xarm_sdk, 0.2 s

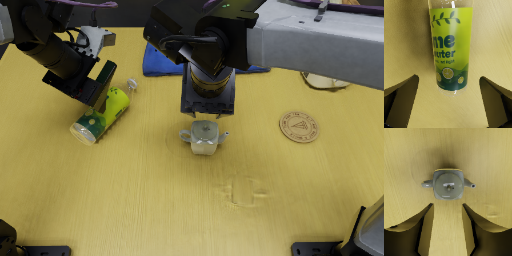R 255 -49 150, 50 -4 -87, -8 -100 0, 40. L 329 214 101, 30 -23 -92, -54 -84 3, 87. Camera -77 -10 569, 57 -2 -82, -2 -100 1
right.set_servo_cartesian([254.7, -48.7, 149.9, -179.9, -29.8, -4.9])
right.set_gripper_position(387)
left.set_servo_cartesian([328.7, 214.2, 101.2, 177.9, -22.4, -32.0])
left.set_gripper_position(850)

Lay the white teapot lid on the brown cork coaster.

right.set_servo_cartesian([254.7, -48.8, 149.9, -179.9, -29.8, -4.9])
right.set_gripper_position(384)
left.set_servo_cartesian([329.8, 211.4, 109.8, 179.9, -24.9, -30.7])
